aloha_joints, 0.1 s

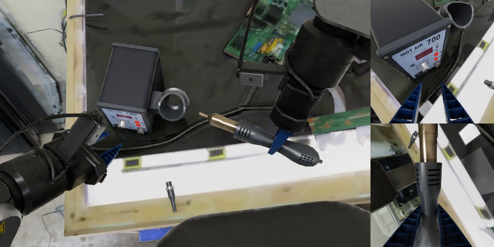R joints -106 -69 101 -92 40 -85 70, 277 -166 137, -49 28 -82, 67 -49 -56, 26. L joints 2 48 2 -140 -116 -67 -78, 335 153 71, 50 -55 -67, -74 -67 -1, 33. Camera 141 18 720, 32 -3 -95, -11 -99 0
[0.033, 0.837, 0.030, -2.447, -2.032, -1.173, -1.363, 0.33, -1.854, -1.213, 1.767, -1.601, 0.689, -1.480, 1.224, 0.26]

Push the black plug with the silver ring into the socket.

[-0.047, 0.891, -0.006, -2.424, -1.947, -1.228, -1.304, 0.34, -1.854, -1.213, 1.767, -1.601, 0.689, -1.480, 1.224, 0.00]
